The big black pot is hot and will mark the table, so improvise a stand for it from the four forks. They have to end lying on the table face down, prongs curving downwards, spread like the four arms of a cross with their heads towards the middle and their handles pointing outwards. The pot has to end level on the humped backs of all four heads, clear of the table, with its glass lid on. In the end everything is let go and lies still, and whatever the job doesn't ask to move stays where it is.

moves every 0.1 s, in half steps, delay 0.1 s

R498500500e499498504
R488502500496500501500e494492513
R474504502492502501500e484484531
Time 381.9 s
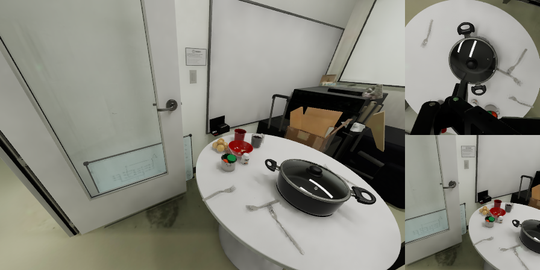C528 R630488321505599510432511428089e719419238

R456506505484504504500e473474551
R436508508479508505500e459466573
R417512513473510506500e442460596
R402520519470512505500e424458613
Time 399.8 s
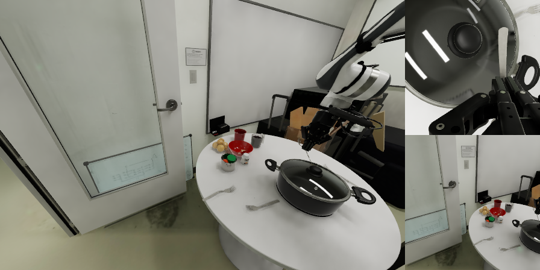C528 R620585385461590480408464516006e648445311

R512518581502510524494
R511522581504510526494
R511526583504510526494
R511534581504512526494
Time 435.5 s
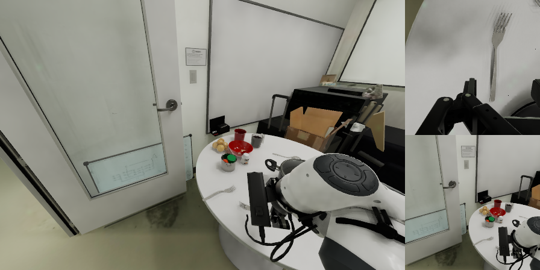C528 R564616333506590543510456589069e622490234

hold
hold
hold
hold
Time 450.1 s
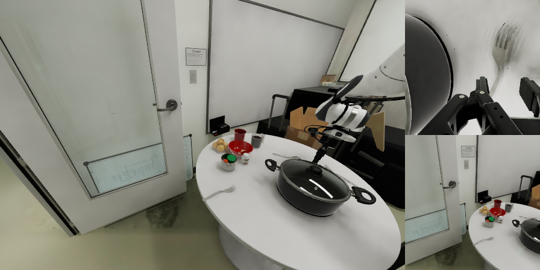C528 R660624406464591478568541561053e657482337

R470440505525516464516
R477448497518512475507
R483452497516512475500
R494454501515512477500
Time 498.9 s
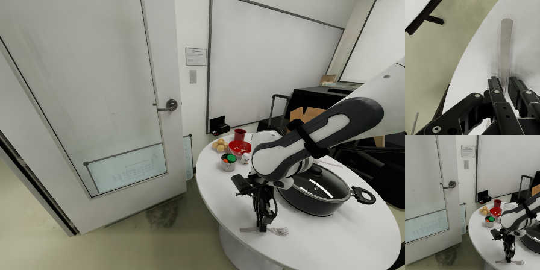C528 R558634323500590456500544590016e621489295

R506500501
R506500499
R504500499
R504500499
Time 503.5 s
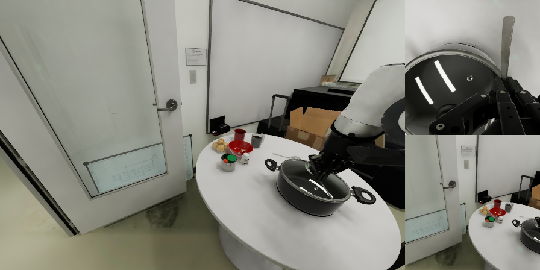C528 R605588341493600504400493501006e650431292

R513476518500478512494
R502476516500486510494
R500476516500488510494
R498478514500488510494
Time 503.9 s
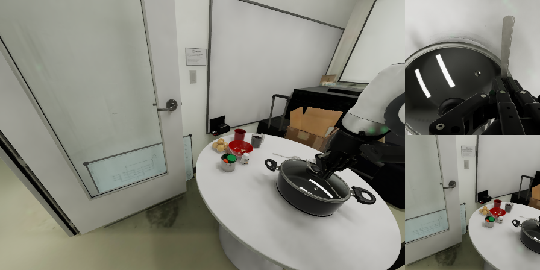C528 R609588343490599503401490492006e655430297

R498478514500488510494
R500478516500488510494
R503478520500488510494
R503478520499488508494
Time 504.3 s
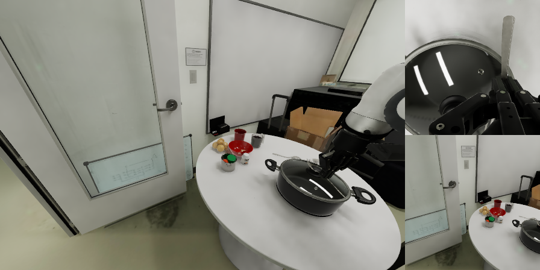C528 R611587343487599501402487485006e658429301

R497478519501492508494e524490509
R490480514501496506494
R483480511501498506494
R481480507
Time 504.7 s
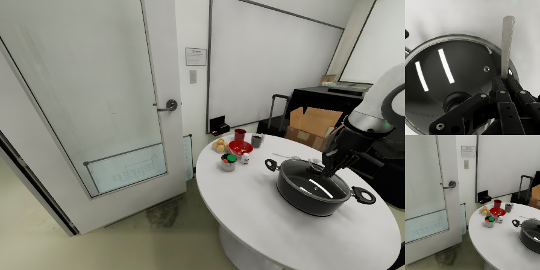C528 R613587344486599501403486482006e661429302

R481480509
R481480511
R485482510
R489488510
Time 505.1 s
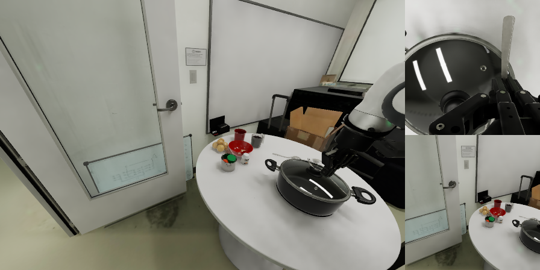C528 R611585345485599501403485481006e661428302

R495494507
R496500503
R498504498
R497504496
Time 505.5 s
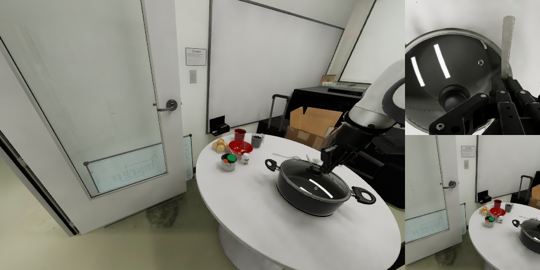C528 R611584346484599502403484482006e662427302

R497506496
R498506498
R498504498
R498504500
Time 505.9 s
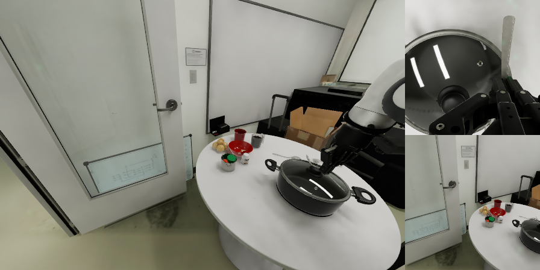C528 R611584345484599501403484481006e662427302

R500504500
R500504502
R502504502
R502504502
R509502505500496502494
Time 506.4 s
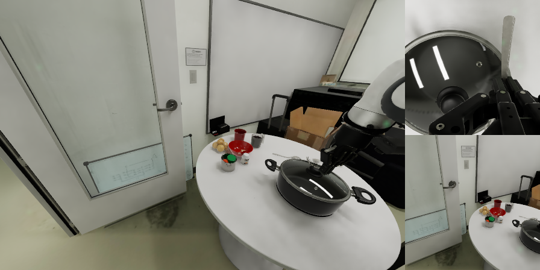C528 R610585345484599501403484482006e662428302

R518500509501490504494
R524500512501484506494
R529498516501482506494
R532498513499480506494
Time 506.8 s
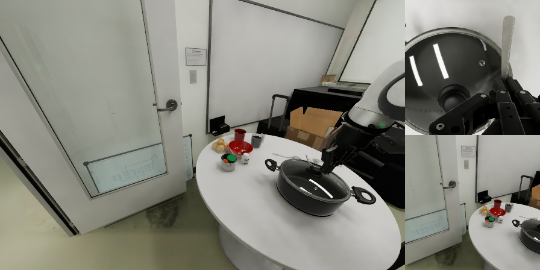C528 R613585347481598499405482476006e666428305

R534498509499480506494
R535498505499478506494
R535498503499478506494
R539498504499476508494
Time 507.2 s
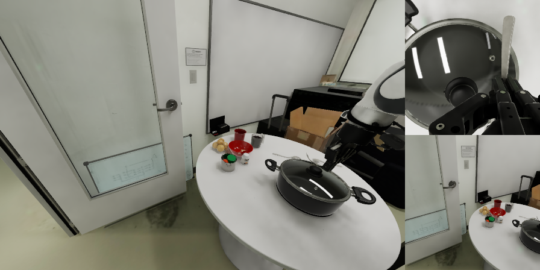C528 R617585350478598497408478467006e671428309

R541498506497474509494
R546498507497470509494
R548498511495468509494
R555498514496462511494
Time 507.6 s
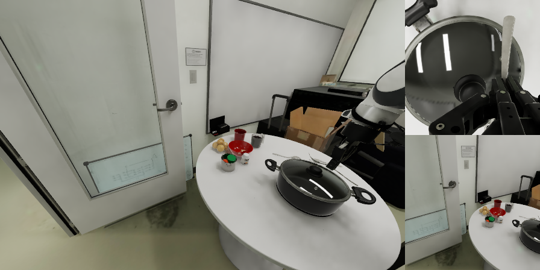C528 R624585352474596491415473455006e680428313

R560498519494458511494
R566500524494452513494
R571502528492450513494
R573506529490448512494
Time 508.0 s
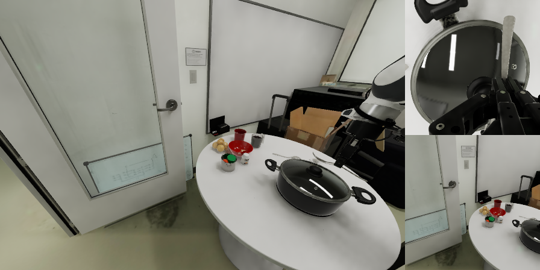C528 R634584356470594481430465438006e688428316

R576510531490446512494
R576514533487446510494
R576518533487446510494
R576522533487446508494
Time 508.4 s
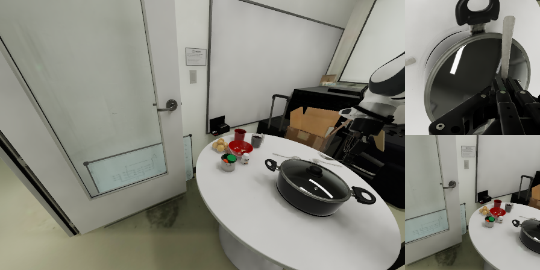C528 R645585360471590467451456425006e695431320

R576524535485446506494
R576528535484446504494
R576530535484446504494
R576534537482446503494
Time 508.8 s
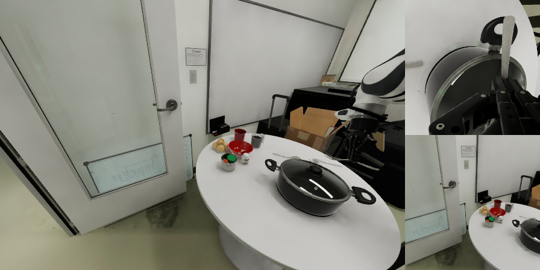C528 R656586364476586455472450418006e698436326

R578538536482446503494
R576544537482446501494
R575550537484446498494e483586557
R571556538483446497494e472592557
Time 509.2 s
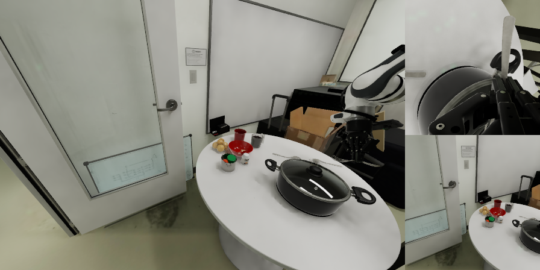C528 R668591369488580441499441419006e700447334

R566562536483444495494
R560570535482442491494
R554576534482442491494
R547586531484444488494
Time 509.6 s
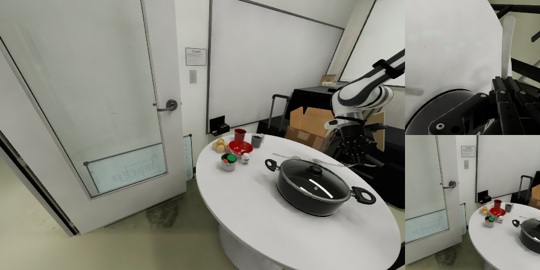C528 R678598372505574433520434428006e697459341

R541590530484444488494
R535594527486444486494
R528594526486442486494
R522594523487442484494
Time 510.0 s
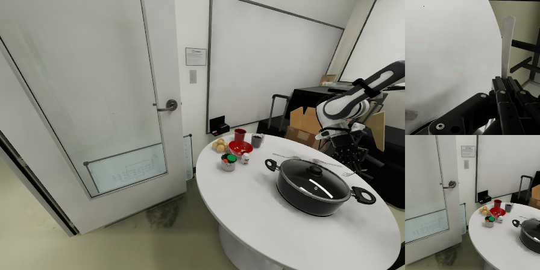C528 R682611374525568431536427442006e691475345

R516588524489446483494
R514566522492458485494
R512554523496466486494
R512544524498474488494
